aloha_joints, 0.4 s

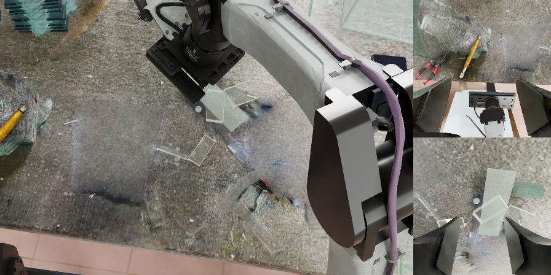R joints 33 118 95 -54 -6 -22, 346 6 67, 14 22 -97, 83 -56 -1, 59. L joints 12 86 110 -88 4 10, 272 278 296, 43 1 -90, 1 -100 -1, 87. Camera 1 2 699, 38 -2 -93, 13 -99 8
[0.203, 1.502, 1.912, -1.539, 0.076, 0.173, 1.00, 0.578, 2.057, 1.662, -0.938, -0.112, -0.384, 0.68]

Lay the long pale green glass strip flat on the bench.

[0.203, 1.502, 1.912, -1.539, 0.076, 0.173, 1.00, 0.550, 2.125, 1.727, -1.003, -0.063, -0.330, 0.68]
